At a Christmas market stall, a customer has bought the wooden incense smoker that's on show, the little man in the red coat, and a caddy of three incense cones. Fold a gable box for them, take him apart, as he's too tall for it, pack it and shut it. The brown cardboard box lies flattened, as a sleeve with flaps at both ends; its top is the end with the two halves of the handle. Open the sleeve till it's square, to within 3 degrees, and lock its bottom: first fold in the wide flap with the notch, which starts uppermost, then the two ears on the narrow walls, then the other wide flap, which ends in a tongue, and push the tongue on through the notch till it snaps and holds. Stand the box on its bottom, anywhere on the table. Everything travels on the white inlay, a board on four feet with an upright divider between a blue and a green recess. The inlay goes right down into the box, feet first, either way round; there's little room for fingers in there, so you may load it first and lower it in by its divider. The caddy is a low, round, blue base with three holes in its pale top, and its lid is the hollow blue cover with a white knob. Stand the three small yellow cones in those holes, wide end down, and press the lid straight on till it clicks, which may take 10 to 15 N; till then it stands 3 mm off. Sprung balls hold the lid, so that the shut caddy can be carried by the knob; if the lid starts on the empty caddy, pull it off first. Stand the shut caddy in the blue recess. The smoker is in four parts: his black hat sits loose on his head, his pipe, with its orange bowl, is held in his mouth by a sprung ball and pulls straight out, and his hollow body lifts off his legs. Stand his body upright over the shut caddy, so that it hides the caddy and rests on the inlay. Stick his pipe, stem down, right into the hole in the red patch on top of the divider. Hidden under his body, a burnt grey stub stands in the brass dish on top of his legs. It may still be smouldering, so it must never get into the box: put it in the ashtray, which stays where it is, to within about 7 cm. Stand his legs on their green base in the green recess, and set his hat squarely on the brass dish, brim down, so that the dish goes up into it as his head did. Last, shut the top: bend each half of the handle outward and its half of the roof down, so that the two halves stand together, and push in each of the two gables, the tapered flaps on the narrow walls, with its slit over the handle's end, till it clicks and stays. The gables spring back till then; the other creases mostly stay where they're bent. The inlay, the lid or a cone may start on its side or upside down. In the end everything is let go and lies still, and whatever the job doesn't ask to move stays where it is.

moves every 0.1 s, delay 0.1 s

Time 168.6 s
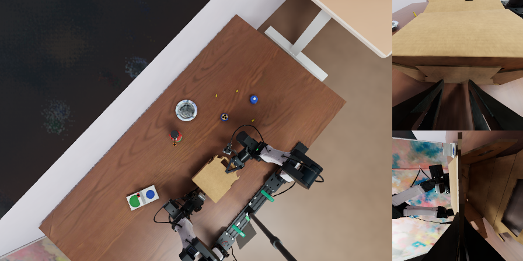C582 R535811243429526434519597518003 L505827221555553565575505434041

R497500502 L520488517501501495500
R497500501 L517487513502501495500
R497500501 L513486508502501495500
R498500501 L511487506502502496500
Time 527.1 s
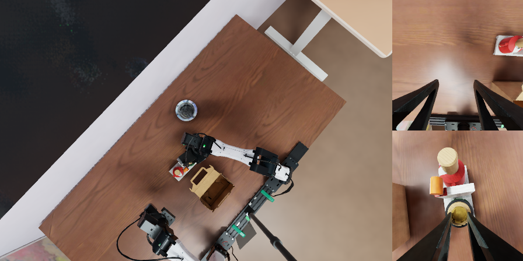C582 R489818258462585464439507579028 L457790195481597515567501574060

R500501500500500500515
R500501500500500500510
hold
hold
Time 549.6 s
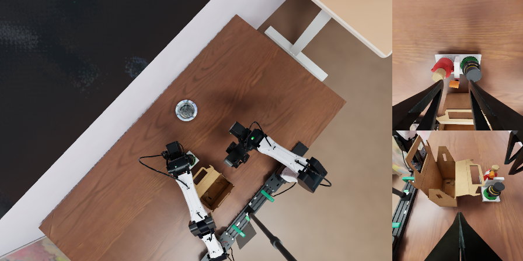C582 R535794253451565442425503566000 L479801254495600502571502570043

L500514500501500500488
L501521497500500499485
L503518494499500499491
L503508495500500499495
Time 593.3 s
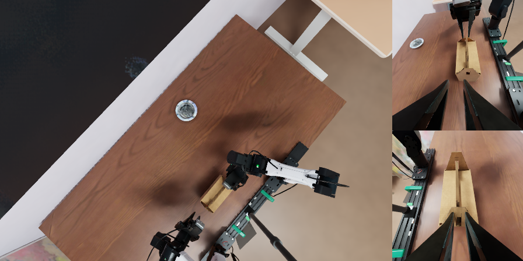C582 R533799229452565442425503566020 L499784198545559567576513436024

L509526479485502496500
L510526479485502495500
L507524481486502498500
L504519484488503500500
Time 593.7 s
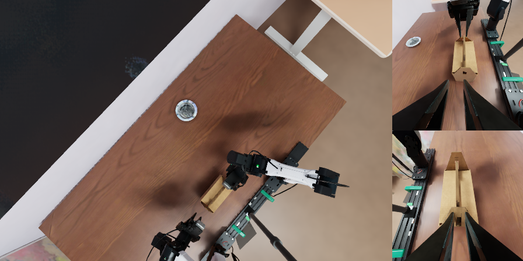C582 R533799229452565442425503566020 L501786196548559565577508436024

L501514487490503502500
L500511490492503502500
L500508492494502502500
L501505495496501501500
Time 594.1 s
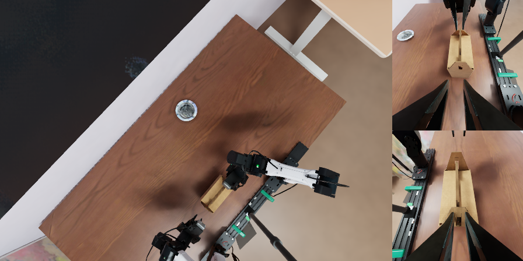C582 R533799229452565442425503566020 L501789194549563560575504435024

L501503497
hold
hold
hold
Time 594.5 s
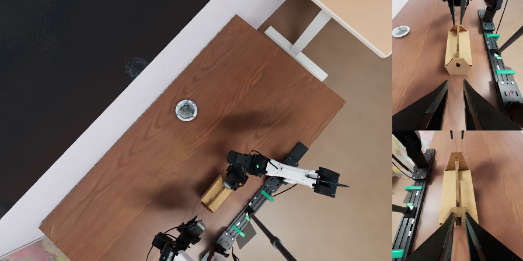C582 R533799229452565442425503566020 L501790193549566557575502434024

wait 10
L507504508501500500496
L515510516
L520513520
L523512521498499496500
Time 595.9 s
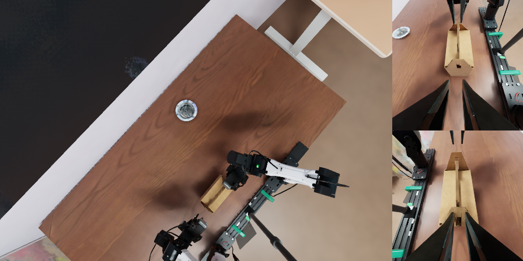C582 R533799229452565442425503566020 L504793195547566558574506433021

L516507514497498495500
L514502511497497495500
L511500512498497497500
L513500513499498497500
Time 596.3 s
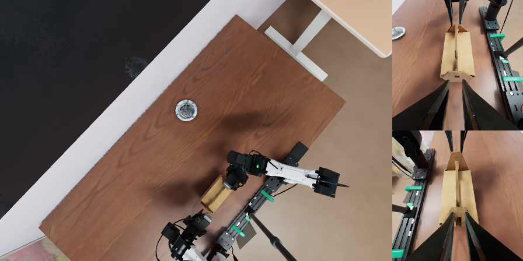C582 R533799229452565442425503566020 L508796200548566558574505433021

L513500513499498496500
L509501508498499496500
L508501508498499497500
L508502509
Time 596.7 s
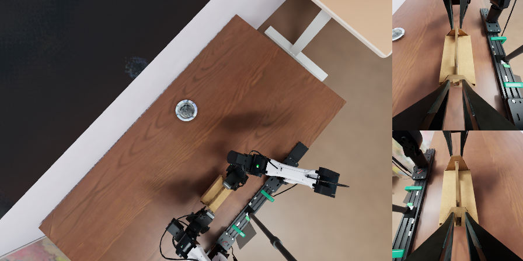C582 R533799229452565442425503566020 L511796203548566558575504434021

L509502509
L508502507
L508503507
L508504507
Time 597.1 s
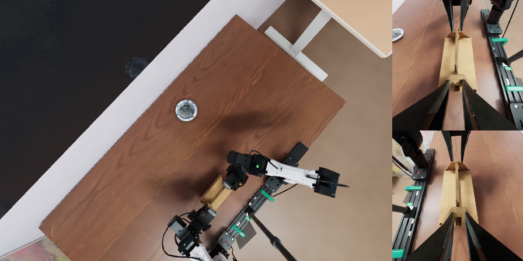C582 R533799229452565442425503566020 L513797205548566558575503434021

L507503506
L505502504
L504502503
L504502502
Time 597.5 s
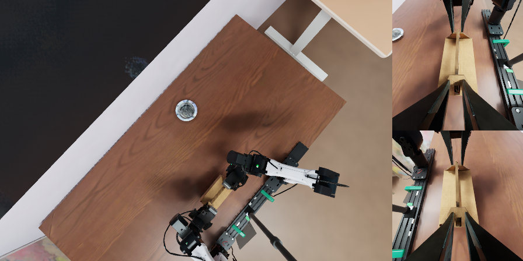C582 R533799229452565442425503566020 L514797207547566559576503435021

L504502502
L504502502
L504502502
L504501502
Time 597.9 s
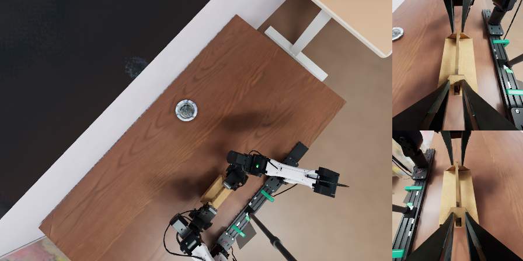C582 R533799229452565442425503566020 L514797207547566559577502436021

L504501502
L503502502
L504502502
R506499507 L497499495
R512498514 L491497488
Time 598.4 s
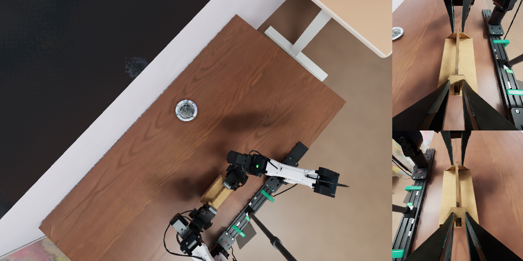C582 R534799229452565442425504566020 L514797207547566558577502436021

R518494521501498501500 L484492482
R518486524502497504500 L474486484504503504500
R513478523503495507507 L472482486506504507506
R505471521504495511507 L473483489506505509506
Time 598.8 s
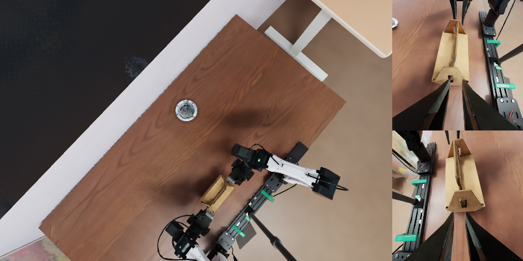C582 R542801235458569441428513568022 L512796199551566556578493437022

R500471519505495512500 L477485490505505510500
R500475516505496511500 L479489491504505509500
R499478514504496510500 L482492492502504508500
R497481510503497509500 L485495495501504507500
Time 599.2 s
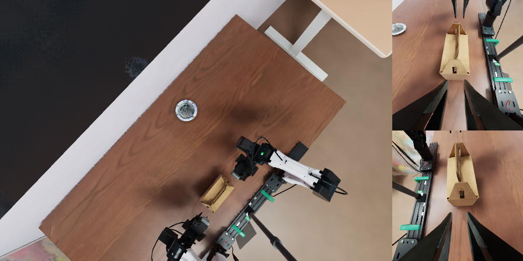C582 R546797240457569442426510566027 L507791196550565557577497436026

R496482509503497508500 L487495495501504506500
R497483508502498507500 L487495494500503505500
R497483510502499506500 L486495494500502505500
R498483510502499506500 L486495494500502506500
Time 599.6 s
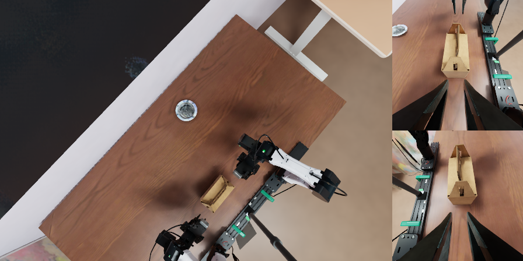C582 R547795241457569442425508565027 L505790194550566557576499435026

R498484510502499506500 L486495493500502505500
R497485509502499506500 L488496495500502505500
R495487507502499506500 L490498497500502505500
R494487506502499506500 L491499498499502504500
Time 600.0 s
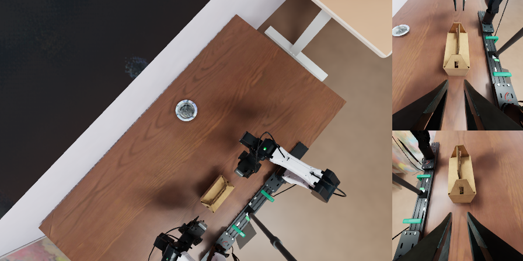C582 R548794243457569442424508565027 L503789192549566557576500435026

R494488505502499506500 L492498498499502504500
R494488505501500505500 L492498498499502503500
R494488505501500505500 L492498498499502503500
R496490503501500504500 L493500499
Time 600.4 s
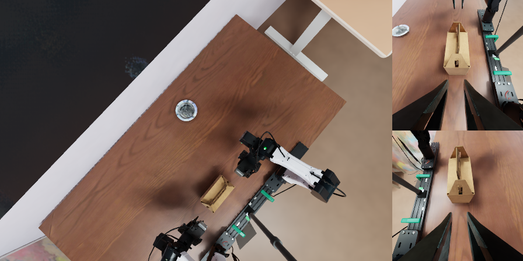C582 R547793244456569442424505565027 L502788192548567557575501434026

R498494501 L496500499
R499497500
R499498500
hold
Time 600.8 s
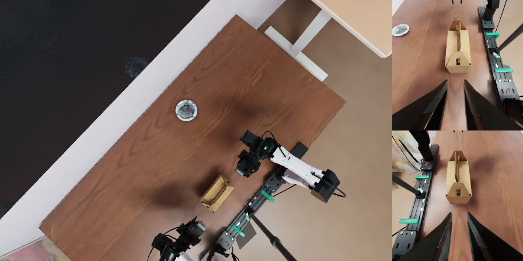C582 R546791244454568442424503564027 L501788192548568556574502433026

hold
hold
hold
hold
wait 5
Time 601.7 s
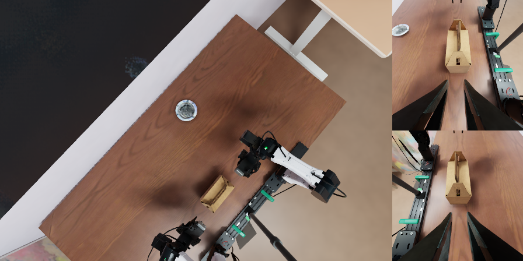C582 R546791244454568443424503564027 L501788192548568555574502433026

hold
hold
hold
hold
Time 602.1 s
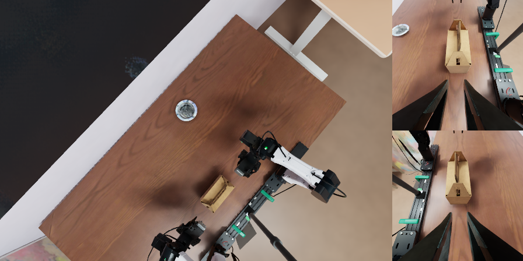C582 R546791244454568443424503564027 L501788192548568555574502433026

done
